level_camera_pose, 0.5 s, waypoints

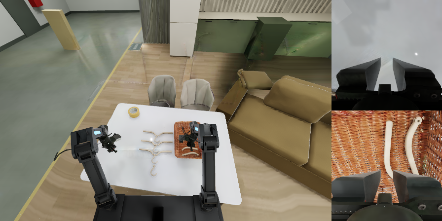R 176 989 497, -13 99 1, -15 -1 -99, 21. L -422 933 431, 0 100 -2, -78 1 63, 21. Camera 1052, -1 75 66, 100 1 0
R544747374487599501485499401021 L395733358500600498422501563021

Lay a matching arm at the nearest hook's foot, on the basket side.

R545752373487599500487499401020 L395733358499600498422501563022
